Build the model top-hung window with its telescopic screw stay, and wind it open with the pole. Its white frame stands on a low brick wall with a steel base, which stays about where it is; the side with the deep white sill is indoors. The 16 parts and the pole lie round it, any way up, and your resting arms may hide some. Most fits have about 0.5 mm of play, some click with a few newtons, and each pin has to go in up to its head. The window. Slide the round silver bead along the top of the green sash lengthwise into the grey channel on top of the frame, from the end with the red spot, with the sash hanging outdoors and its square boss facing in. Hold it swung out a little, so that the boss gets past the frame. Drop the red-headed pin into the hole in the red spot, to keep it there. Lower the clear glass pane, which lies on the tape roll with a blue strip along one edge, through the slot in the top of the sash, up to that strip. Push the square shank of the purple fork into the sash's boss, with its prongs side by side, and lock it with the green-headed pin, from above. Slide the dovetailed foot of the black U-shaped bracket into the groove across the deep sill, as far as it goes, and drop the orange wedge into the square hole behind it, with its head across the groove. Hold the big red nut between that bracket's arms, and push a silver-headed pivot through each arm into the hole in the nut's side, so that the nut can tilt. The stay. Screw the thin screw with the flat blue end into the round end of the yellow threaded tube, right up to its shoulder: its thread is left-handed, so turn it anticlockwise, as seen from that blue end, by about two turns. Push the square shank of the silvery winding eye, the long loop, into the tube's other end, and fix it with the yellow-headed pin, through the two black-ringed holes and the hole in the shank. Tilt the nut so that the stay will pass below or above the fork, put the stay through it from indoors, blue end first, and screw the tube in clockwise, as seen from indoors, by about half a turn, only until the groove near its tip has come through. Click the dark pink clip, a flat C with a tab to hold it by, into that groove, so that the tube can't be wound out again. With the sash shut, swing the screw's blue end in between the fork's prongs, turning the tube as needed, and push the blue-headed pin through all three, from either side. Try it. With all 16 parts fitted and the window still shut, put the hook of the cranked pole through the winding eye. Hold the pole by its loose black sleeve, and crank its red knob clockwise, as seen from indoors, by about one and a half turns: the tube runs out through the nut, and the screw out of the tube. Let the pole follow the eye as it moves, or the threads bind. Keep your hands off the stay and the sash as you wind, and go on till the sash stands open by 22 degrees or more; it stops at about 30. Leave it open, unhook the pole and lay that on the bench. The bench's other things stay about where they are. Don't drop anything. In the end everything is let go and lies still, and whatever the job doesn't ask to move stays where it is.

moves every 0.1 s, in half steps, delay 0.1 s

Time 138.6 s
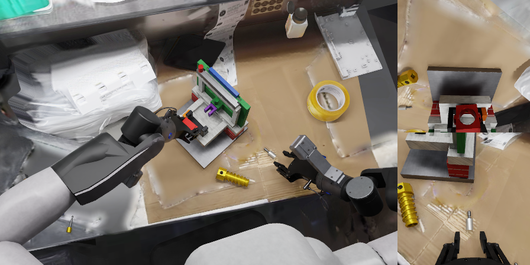C572 R554770317447571547567500575031e642663277 L493745332533587537424500565040e415670254

R497504501
R496508505
R489514511
R486516514
R488510510
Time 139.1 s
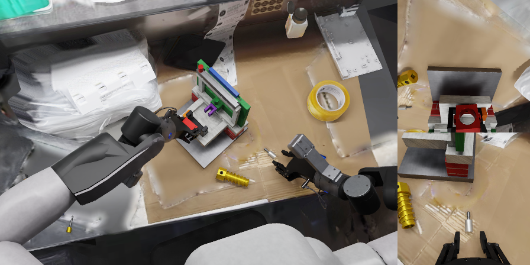C572 R553772318448571547567500574031e642665276 L493745332533587537424500565040e415670254

R489508506
R489510506
R489510506
R493506506
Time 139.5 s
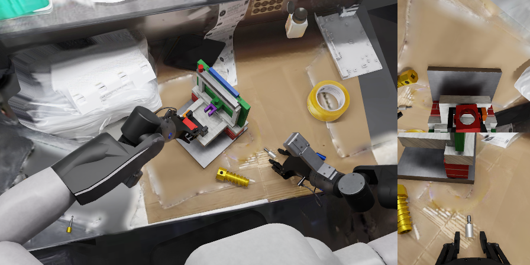C572 R551774320448571547567500574031e642670276 L493745332533587537424500565040e415670254

R494506504
R492508505
R492506503
R494502504
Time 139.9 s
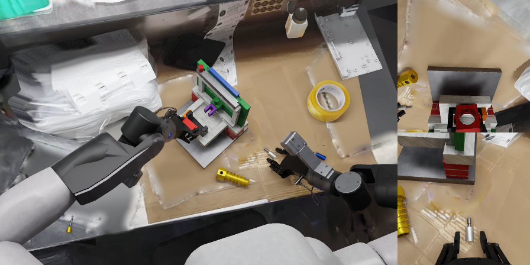C572 R550775321447571547567500574031e642672276 L493745332533587537424500565040e415670254

R497502503
R497502501500500500469
R498500499500500500469
R497500501500500500481
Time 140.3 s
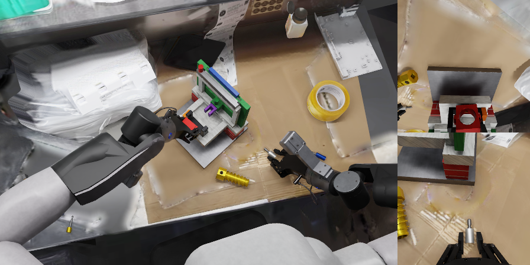C572 R550776321447571547567500574016e641673276 L493745332533587537424500565040e415670254

R497500501500500500488
R498498499500500500488
R500500500500500500488
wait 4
R498496499
R498492499
R500482500
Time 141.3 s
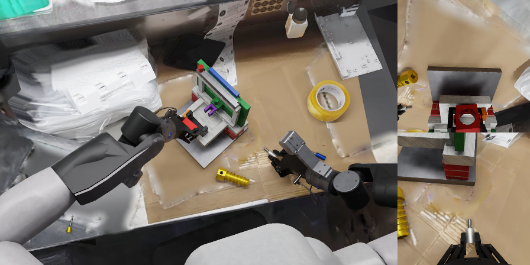C572 R550776321448571547567500574013e641673276 L493745332533587537424500565040e415670254

R500476500
R492456499496500505490
R484440498493500508490
R453424495485502516490
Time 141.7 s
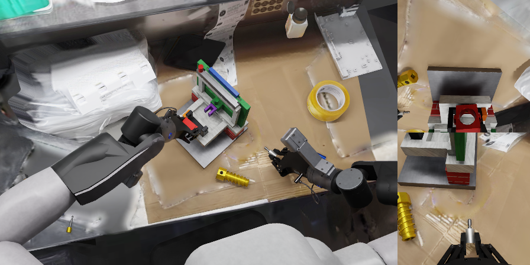C572 R549770321446571545567504574013e642669276 L493745332533587537424500565040e415670254

R426418487478504524490
R398424487474504529490
R386438491474504529490
R374450505476504529490
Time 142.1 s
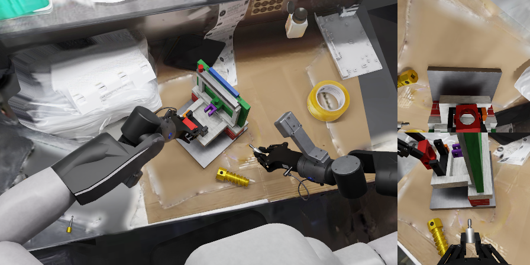C572 R534756318437569535568527569013e641668277 L493745332533587537424500565040e415670254

R376462517477504527490
R401474530483504521490
R424482535490502515490
R455490528495502509490
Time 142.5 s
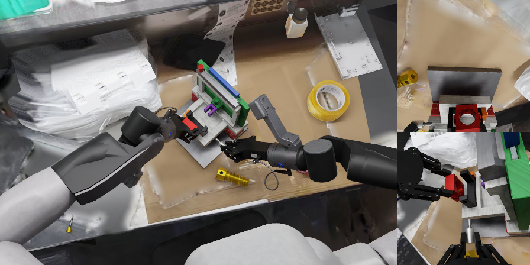C572 R513751321427563526563547561013e636687280 L493745332533587537424500565040e415670254

R476492519e483536500
R491498507e493520495
hold
R503504499
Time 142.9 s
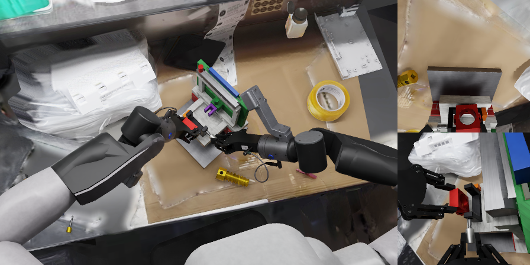C572 R508749324425561525562550560013e633694281 L493745332533587537424500565040e415670254

R503504499
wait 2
L502500501
L502500501501500503490
L503498503
L505496504501498503490
L504496506
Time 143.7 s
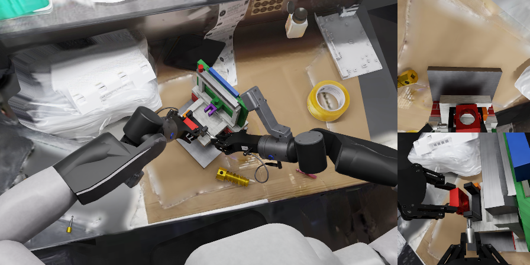C572 R508749324426562525562550560013e633694281 L493745332532587538424499565040e415670255

L504498506e506482511
L504500506e506478511
L499500508
L501500503
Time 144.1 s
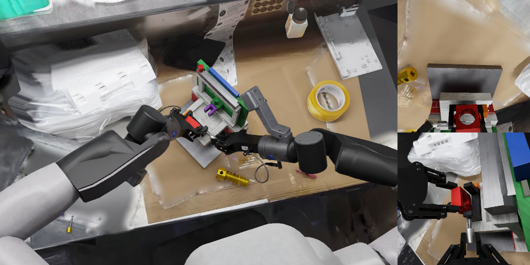C572 R508750324426562526562550560013e633694281 L494745333531587538424499565040e416668257

L503500499
L501500498
L503500497
L503500499502504501490
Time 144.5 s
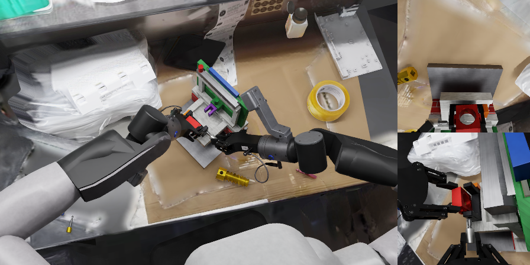C572 R508750324426562526562550560013e633694281 L495745333531587538424498565040e417667257

L504500501500508500490e504482506
L504500501500508500490e506480507
L503500503499508502490
L504500501500508500490
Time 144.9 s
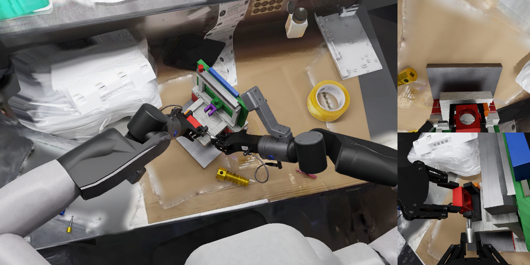C572 R508750324426562526562550560013e633694281 L495745333532587537427498568040e417665258

hold
L502500501
L502500501498502499490
hold
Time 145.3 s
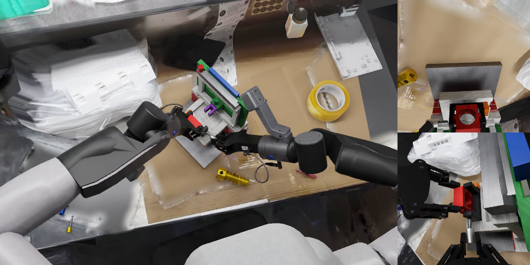C572 R508750324426562526562550560013e633694281 L495745334533587537429498570040e418665258

hold
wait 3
L502500501
L505500504
L508500507
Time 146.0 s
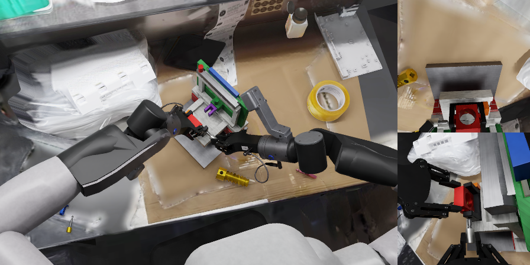C572 R508750324426562526562550560013e633694281 L496745334534587536429498571040e418664259

L507500509
L505500508
L504500506
L503500503
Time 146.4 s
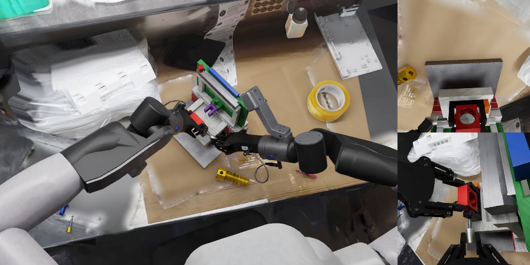C572 R508750324426562526562550560013e633694281 L497745335534587536430498571040e419664260

hold
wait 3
R500500500501500503490
R499502502
R499504502
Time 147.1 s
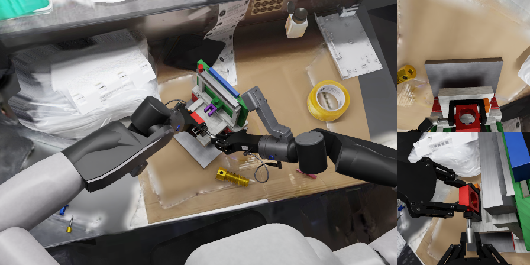C572 R508749324425561526562550560013e633694281 L497745336534587536430498571040e420664260

R496500505
R492498503
R494498504
R497498503
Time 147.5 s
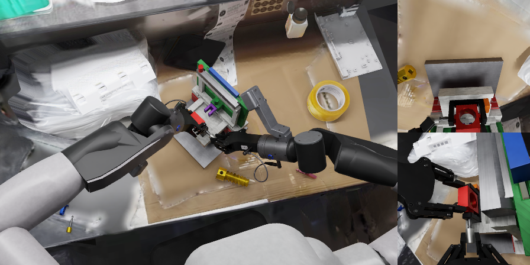C572 R508750325425561526562550560013e633695281 L497745336534587536429498571040e420665260

hold
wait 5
R497500503
R494500504 L500502500502502501490
R493500506
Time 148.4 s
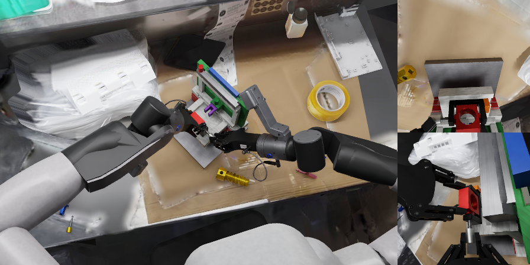C572 R507750325425561526562551560013e632696281 L497745336534587536430498571040e420665260

R493500508
R492500510
R492500510
R493500508
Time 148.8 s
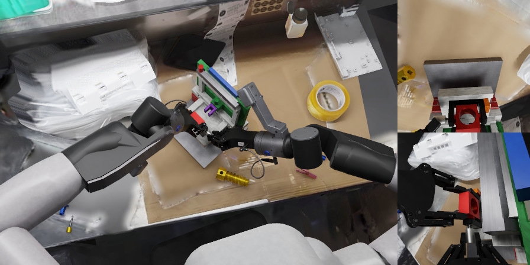C572 R506750327425561526562551560013e631697282 L497745336534587536430497571040e420665260

R493500506
R496500505
hold
hold
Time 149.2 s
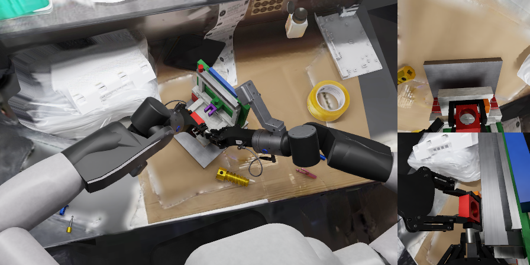C572 R505750328425561526562551560013e630699283 L497745336534587536430497571040e420665260

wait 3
R499500502502500501514 L500498500500500500514
R499500502502500501510 L500498500500500500509
R499500502500500500508 L500500500500500500508
hold
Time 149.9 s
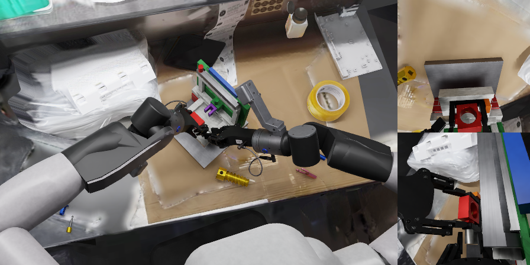C572 R505750328425561526562550561022e630699283 L497745335534587536430498572048e420665260

hold
hold
R505496498 L496492500
R510490495 L493486497
R523480490 L488470491
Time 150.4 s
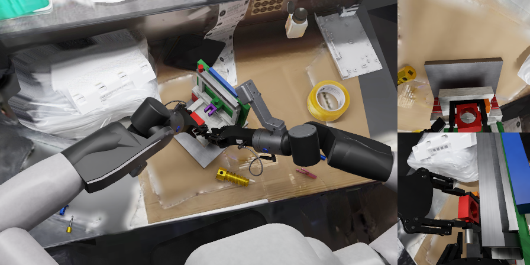C572 R505749328425561526562550561022e630698283 L497744335534587536430498572048e419664260

R533472487 L484458485
R525482490 L488466491499490487500
R510496495 L494482498496480471500
L484494498491466456484
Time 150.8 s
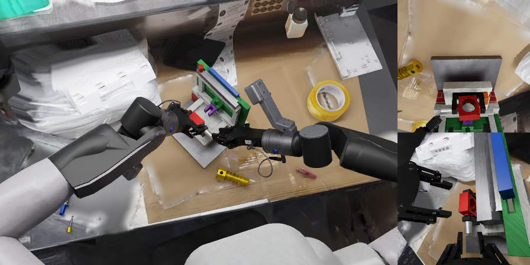C572 R510746327425561526562550561022e634691281 L496738333538585537427503568048e415663255

L476494495488458446484
L457498494487452446489
L447502493484450447500
L433510491481446448500
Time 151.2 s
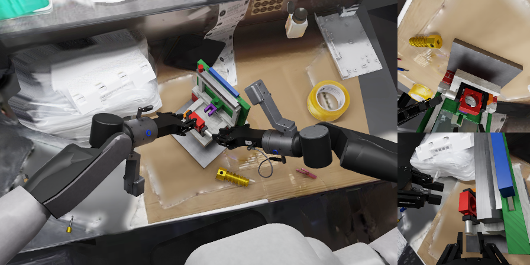C572 R510746326425561526562550561022e634691281 L491736333556570545418538543033e407671241

L426516487479446449500
L422526479474446451500
L421528476473446453500
L425534471472446455500
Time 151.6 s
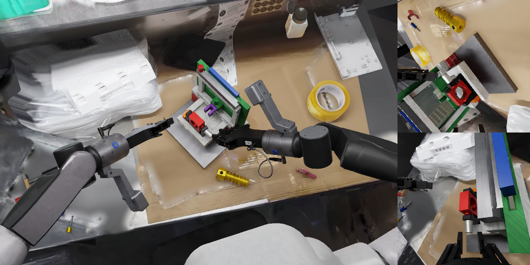C572 R510746326425561526562550561022e634691281 L477738330560556558430571504033e402676225

L430536469470448454500
L439538468469450452500
L444538468469450452500
L450540468467450451500
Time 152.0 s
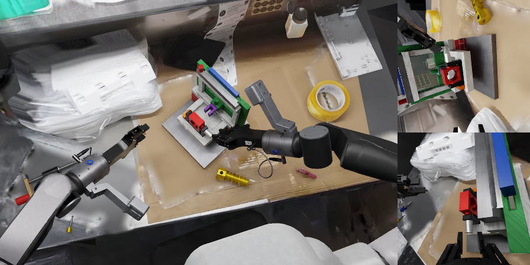C572 R510746326425561526562550561022e634691281 L464743326554549569464587467033e401677213

L456538470467452451500
L459534473470452450500
L458532475472452451500
L452532475471450453500
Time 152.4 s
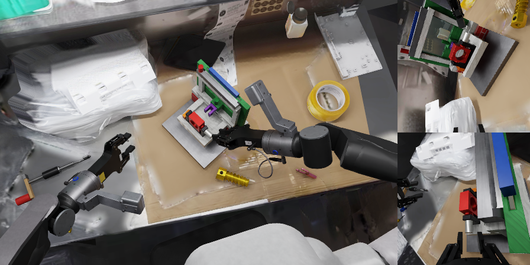C572 R510746326425561526562550561022e634691281 L455748322547546576507583445033e401678206

L447530477473450453500
L437528474473448453500
L427528472474446456500
L412528462473444460500
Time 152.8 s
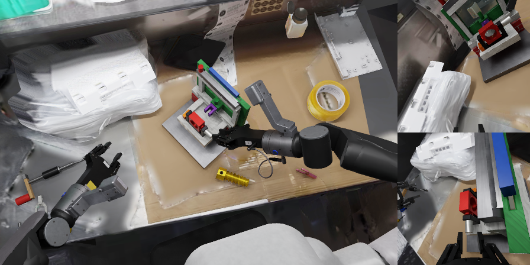C572 R510746326425561526561550561022e634691281 L444754318534547582555560442033e402677201

L401528456472444461500
L391524443472444468500
L388522436472446472500
L389520425471450476500
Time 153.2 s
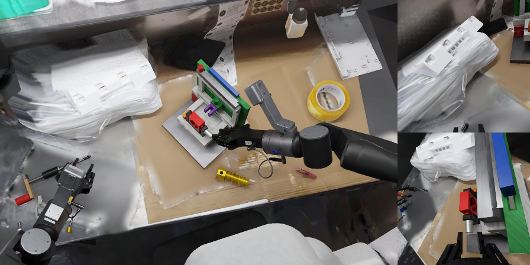C572 R510746326425561526561550561022e634691281 L421760307512559580591526468033e403671192

L393518421469454480500
L397512416468458483500
L403508412467460485500
L408508405462462488500
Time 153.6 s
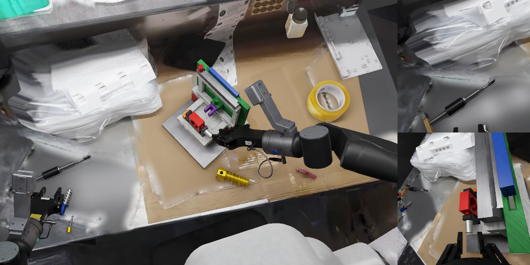C572 R510746326425561526561550561022e634691281 L401765290498576565600507496033e405664184

L414508401457464488500
L433506412459470489500e504480495
L446506422463476490500e499486504
L469510437469484492500
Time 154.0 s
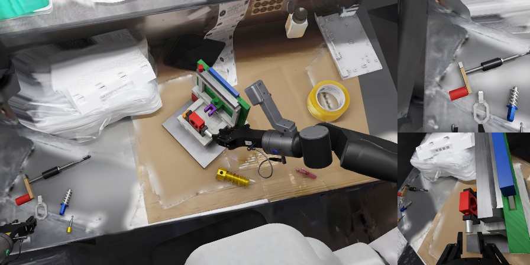C572 R510746326425561526561550561022e634691281 L386767270493592538598500518033e407660180

L479508455478490496500
L491502484490496498500
L494500498
hold
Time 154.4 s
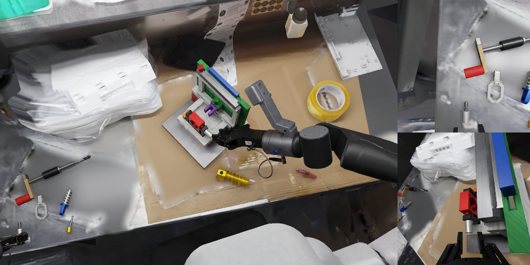C572 R510746326425561526561550561022e634691281 L383769262494597525597500525033e406660181

hold
hold
L499504504502502501500
L499510504502504501500
L497520503501510498500
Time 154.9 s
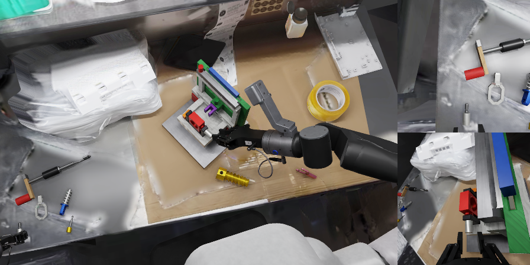C572 R510746326425561526561550561022e634691281 L382769263493596526597500524033e406661182

L497526503499512497500
L495522502498508499500
L499518502
L499518502
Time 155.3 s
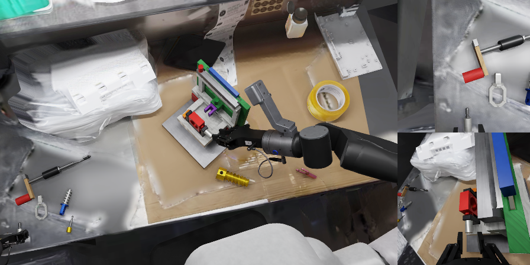C572 R510746326425561526561550561022e634691281 L381772264495596526598500518033e405663184

L502518501
L501512498
L501512498
L500516500
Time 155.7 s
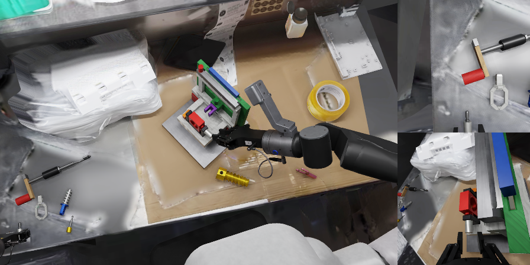C572 R510746326425561526561550561022e634691281 L381775265496596526598500517033e405664185

L500514500
L500510500
L501506498500500500468
L501504498500500500468
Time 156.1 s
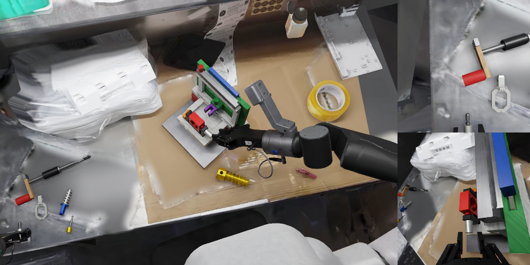C572 R510746326425561526561550561022e634691281 L381776265496596526598500517027e404665186

L500504496500500500480
L500502496500500500488
L500502496498500499488
L500502496498500499488
